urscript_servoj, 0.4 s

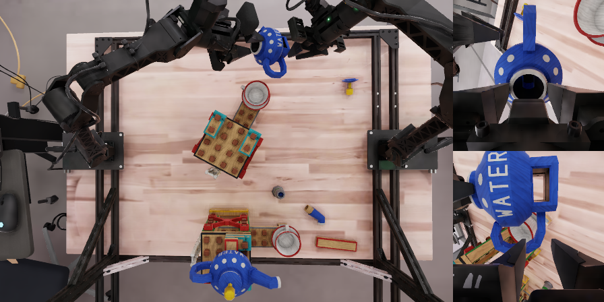R joints -52 108 96 -67 -36 34, 247 -136 188, -24 56 -80, 5 -81 -58, 26. L joints 37 117 93 -16 26 -85, 278 -31 180, 7 -81 -58, -31 54 -79, 46. Camera -2 8 850, 0 5 -100, 0 -100 -5
servoj([-0.9094, 1.8807, 1.6731, -1.1682, -0.6245, 0.5912]) # right
rq_move(173) # right
servoj([0.6520, 2.0452, 1.6190, -0.2779, 0.4520, -1.4803]) # left
rq_move(109) # left

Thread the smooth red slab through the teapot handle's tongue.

servoj([-0.7559, 1.7340, 1.5384, -1.2493, -0.5766, 0.2891]) # right
rq_move(95) # right
rq_move(156) # left
